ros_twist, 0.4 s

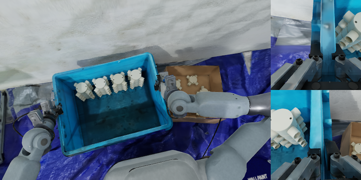R 458 -159 458, 64 6 -76, 4 -100 -5, 7. L 435 388 461, 66 -3 -75, 8 -99 12, 8. Camera 162 28 1364, 28 -6 -96, -21 -98 0

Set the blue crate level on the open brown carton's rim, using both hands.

right_twist: {linear: {x: -0.016, y: -0.134, z: 0.001}, angular: {x: 0.01, y: 0.00, z: -0.07}}
right_gripper: {position: 0.000}
left_twist: {linear: {x: 0.023, y: -0.133, z: 0.001}, angular: {x: 0.00, y: 0.00, z: -0.08}}
left_gripper: {position: 0.000}
